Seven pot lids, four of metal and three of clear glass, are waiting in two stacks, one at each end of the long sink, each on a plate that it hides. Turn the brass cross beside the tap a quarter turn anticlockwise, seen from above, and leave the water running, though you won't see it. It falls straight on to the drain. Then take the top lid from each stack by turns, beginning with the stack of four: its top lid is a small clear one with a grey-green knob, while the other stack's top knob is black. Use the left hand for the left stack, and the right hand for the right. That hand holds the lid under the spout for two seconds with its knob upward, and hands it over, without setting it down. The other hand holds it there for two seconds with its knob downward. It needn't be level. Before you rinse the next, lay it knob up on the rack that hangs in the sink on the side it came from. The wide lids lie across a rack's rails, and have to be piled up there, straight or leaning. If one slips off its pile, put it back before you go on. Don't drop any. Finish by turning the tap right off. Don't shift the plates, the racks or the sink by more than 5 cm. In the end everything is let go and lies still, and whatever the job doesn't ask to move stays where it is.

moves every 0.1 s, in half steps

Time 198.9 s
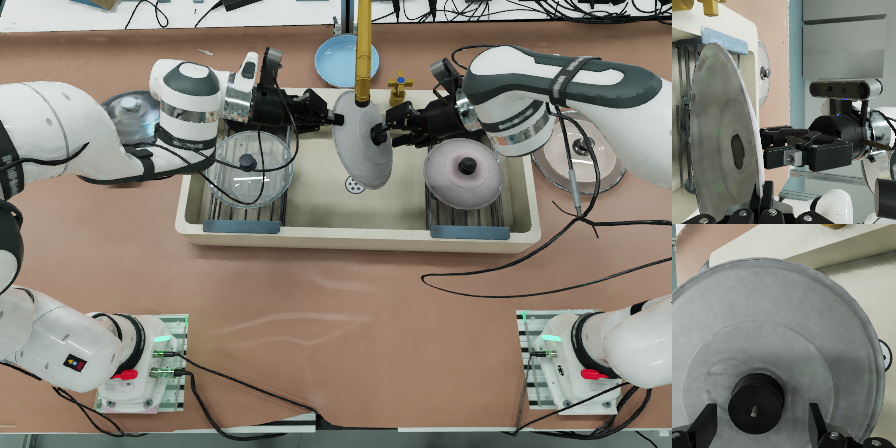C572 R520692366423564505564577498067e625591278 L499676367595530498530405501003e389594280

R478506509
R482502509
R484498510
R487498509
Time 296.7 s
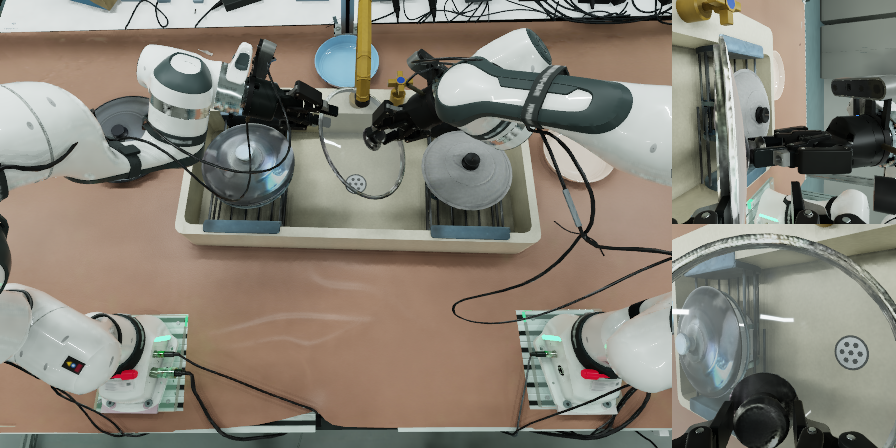C572 R516693366437578502578563499046e622592281 L494675368592538499538408499042e387593276

R497492501 L488526492
R497490505 L488524492
R497490505 L488524492
R499490506 L487518494
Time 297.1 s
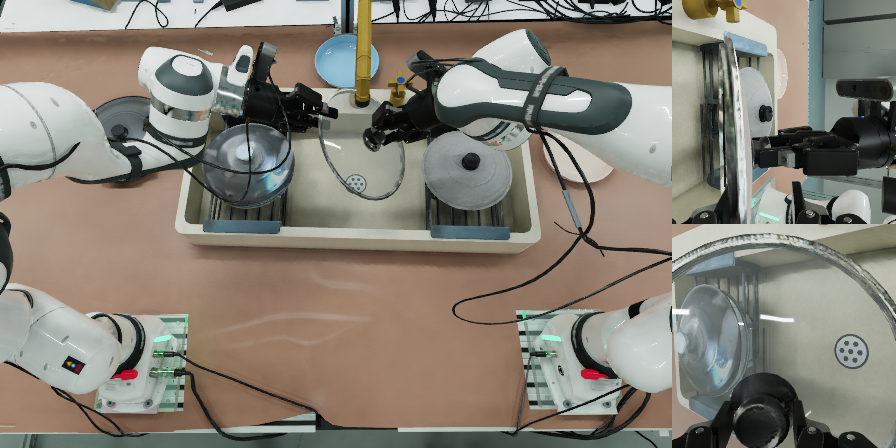C572 R516693366437578502578563499046e622592281 L494677368592539498539408501042e387593277

R499490506 L489512495
R499490506 L492504498
R500492504 L495500497
R500494504
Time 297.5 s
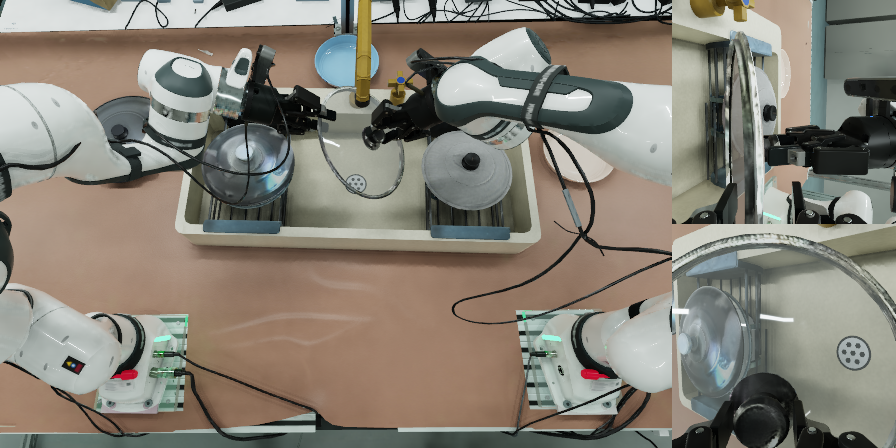C572 R515692366437578502578563500046e622592281 L493678368592539498539408502042e387593277

L472486498
L445476499
L420466500
L407458496
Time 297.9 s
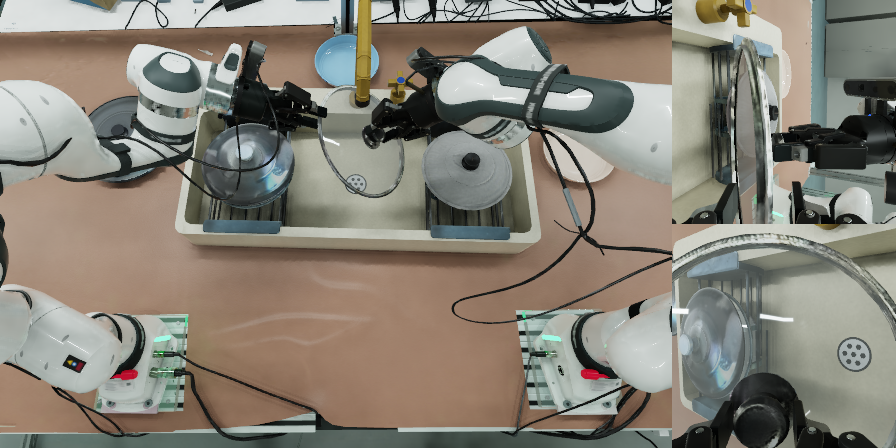C572 R515691367437577502577563499046e623592281 L487677369592539498539408500042e385592276

R529490498499500488490 L401460493501498503500
R556478498498500477490 L401466489501498507500
R582468495496500467490 L403478490499498511500
R595458492496502463490 L406488493498500513500
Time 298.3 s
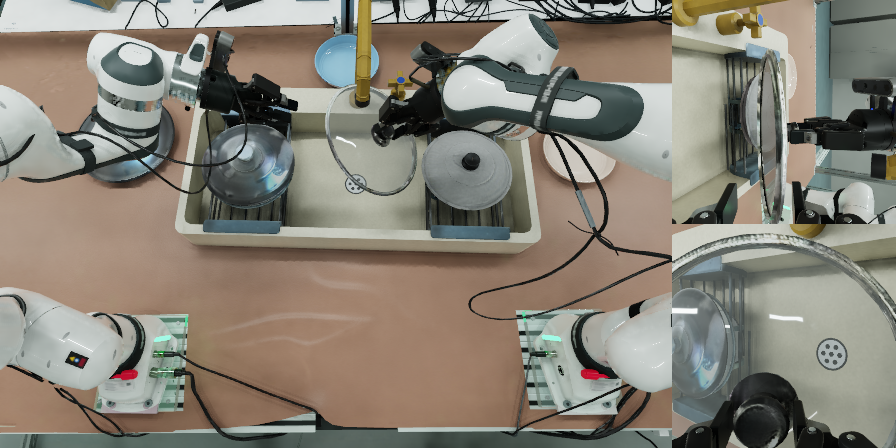C572 R522690368445584502584555501046e625591278 L472673370591542498542409500042e381591270

R600456490496502463490 L408502498499500515522
R600460490496502461490 L410512504499500517522
R602472491495502460490 L412520507500498520521
R603484493494504462490 L414524508499498522508
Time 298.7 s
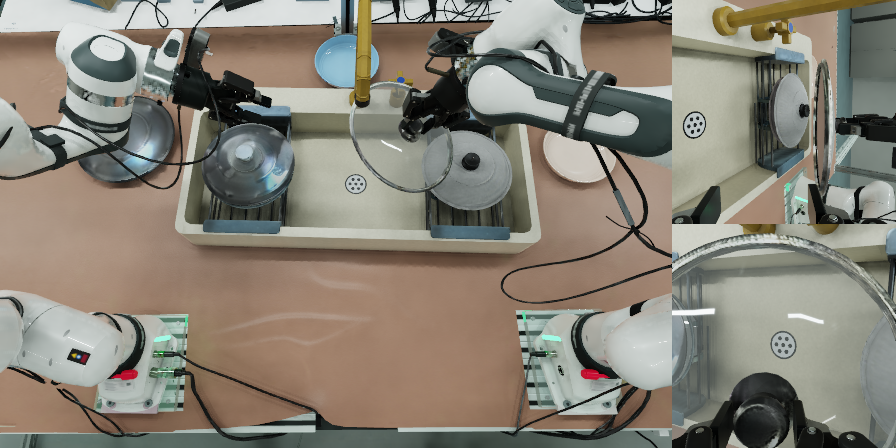C572 R537684367462592501592538501046e629589272 L458676372586550498550414499065e378590268

R601500497495504464490 L414524508499498522500
R602512500496504467490 L414522508499498522500
R602522500497504468490 L415520511500498522500
R602530500497504470490 L414520513500498522500
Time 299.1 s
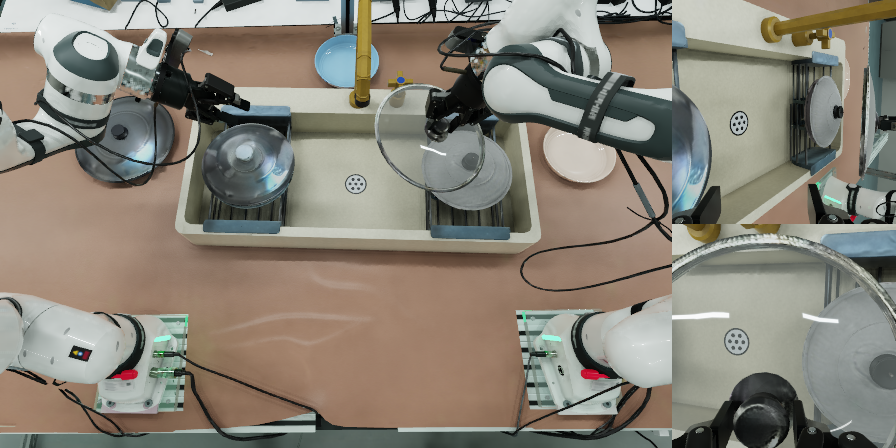C572 R551685367476597500597524500046e631589270 L444682374580560498560420499065e377590268

R604534496498504471490 L416520513500500522500
R605538492498502471490 L416518518500500522500
R604540490498502471490 L417518521500498522500
R605542488498502472490 L418518523500498522500
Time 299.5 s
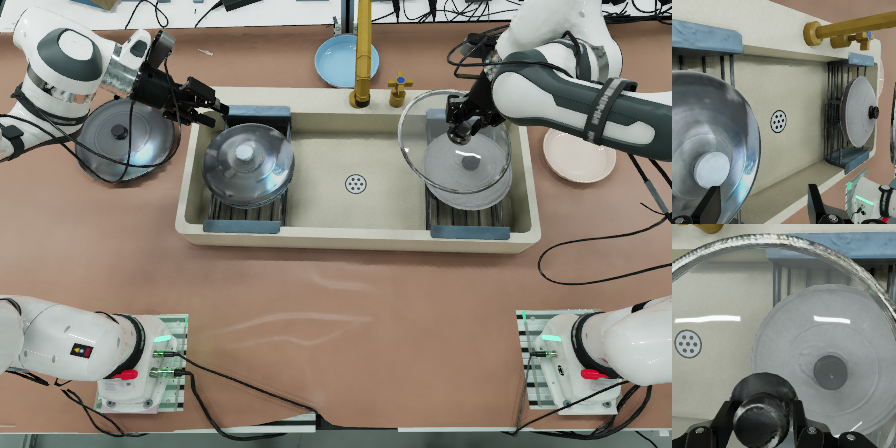C572 R564690368488599498599512500046e631589270 L431687375572569498569428499065e376590268

R595552487499504475490 L417518525500498522500
R586564487498504477490 L417520530500498522500
R564580486500502482490 L418522534500498524500
R545592490501502485490 L417526536500498524500
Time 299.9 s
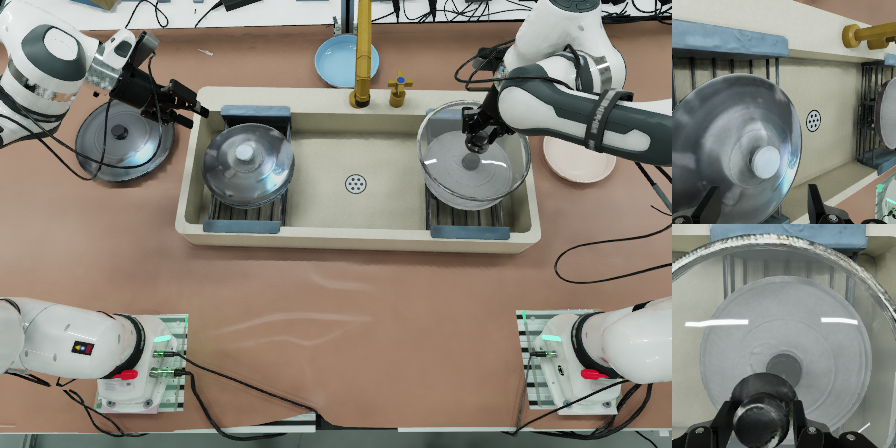C572 R575698367497600497600503500046e632589271 L418691376564577498577436499065e375590269

R524592496502502490490 L417528540500498524500
R513588500502502492490 L418532543501498525500
R505578503501502494490 L417534545501498525500
R503568504503500495490 L417534545501498525500
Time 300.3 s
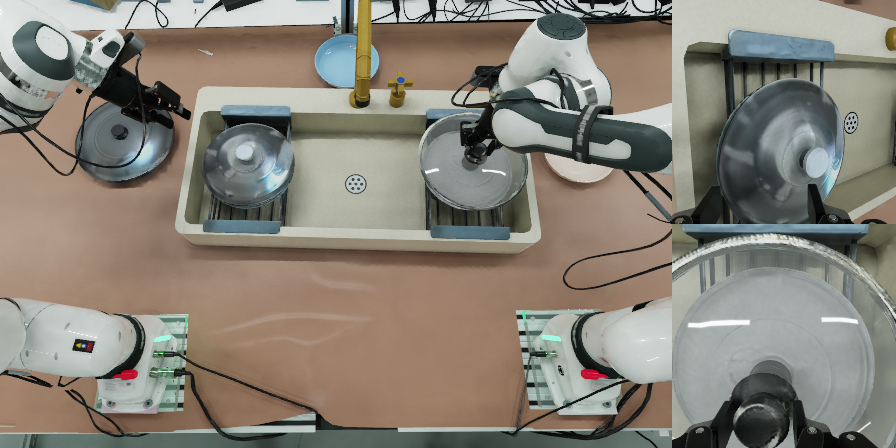C572 R577709366498600497600502499046e631589274 L405696378555583498583445499065e374591271

R503550504503500495490 L415532544501498525500
R504534502503500495490 L414532546501498525500
R504520500503500495490 L412532545501498525500
R504514500503500495490 L414532546501500525500
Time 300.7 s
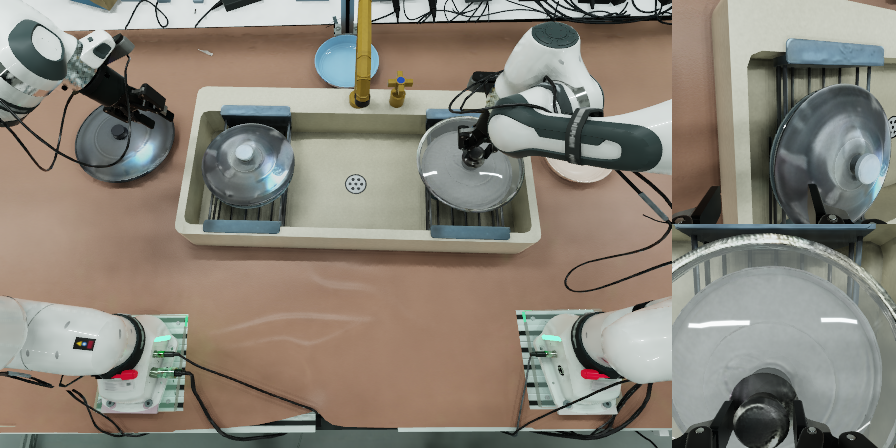C572 R577712366498600497600502499046e630589276 L391701381545589498589455499065e374591275

R504512500503500495490 L414532546501500525500
R504512500503500495490 L414532546501498525500
R501512498 L413532548501498525500
R499510497 L412532547503498526500
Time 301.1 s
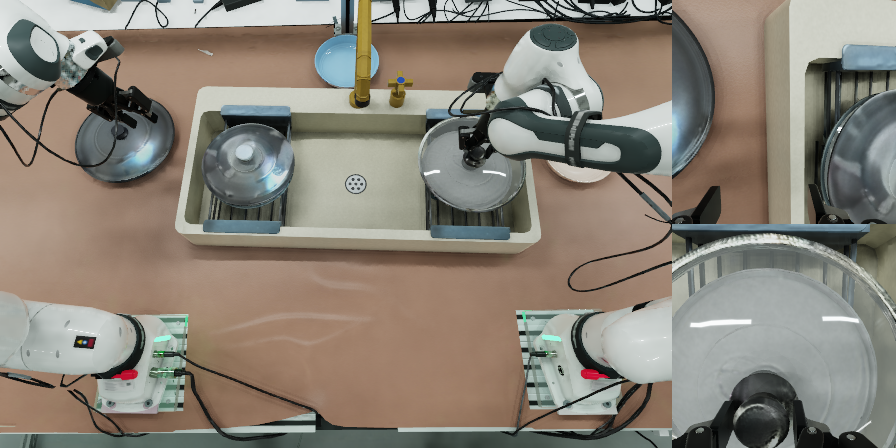C572 R578713367500600498600500499046e630589276 L378707384534594498594466499065e373592279

R496508498 L412532547504498524500
R496504498 L412532545504498524500
R496502500 L412532545501500525500
L412532545501500525500
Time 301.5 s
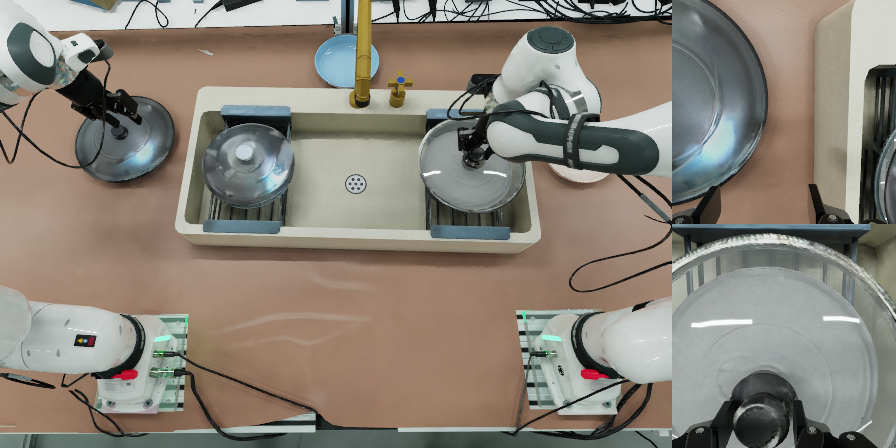C572 R578714366500600498600500499046e630589276 L365712386524597498597476499065e372594283

L412532547501500525500
L411532549503498526500
L436522543504498520500
L443520542503498517500
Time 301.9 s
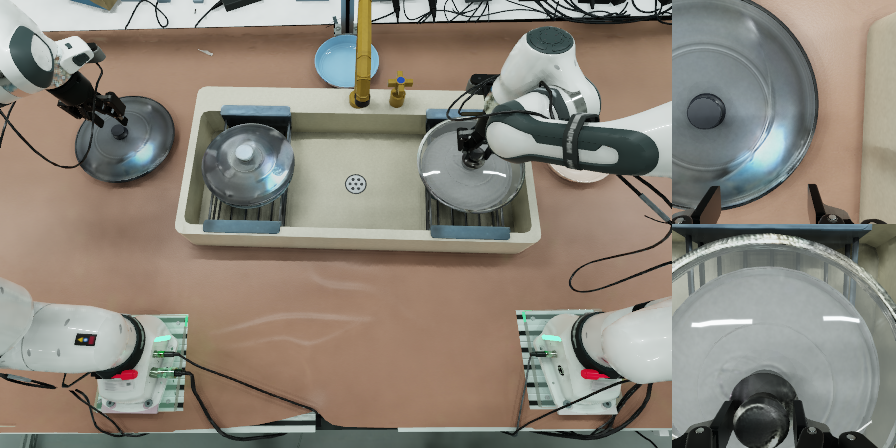C572 R577714366500600498600500499046e630589276 L353716389514599498599486499065e372595287

L448518540503500517500
L446516539503500517500
L459512536502500514500
L464512534503498512500
